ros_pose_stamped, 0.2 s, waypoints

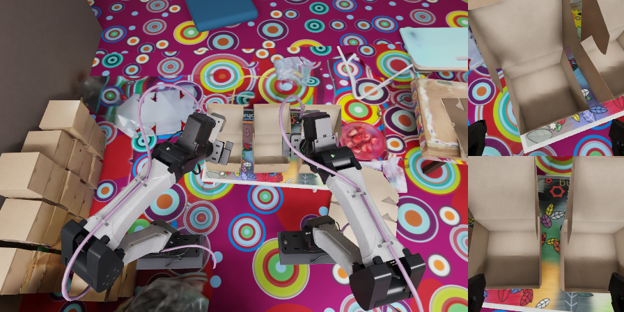R 271 -198 215, 67 -1 -74, -1 -100 1, 88. L 273 69 216, 61 -29 -74, -43 -90 0, 89. Camera -138 8 919, 46 0 -89, -3 -100 -2
right_pose: {position: {x: 0.2710, y: -0.1978, z: 0.2147}, orientation: {x: 0.933, y: -0.003, z: 0.359, w: 0.004}}
right_gripper: {position: 0.0884}
left_pose: {position: {x: 0.2730, y: 0.0686, z: 0.2155}, orientation: {x: 0.910, y: -0.204, z: 0.351, w: 0.081}}
left_gripper: {position: 0.0893}

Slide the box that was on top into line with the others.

finished: true
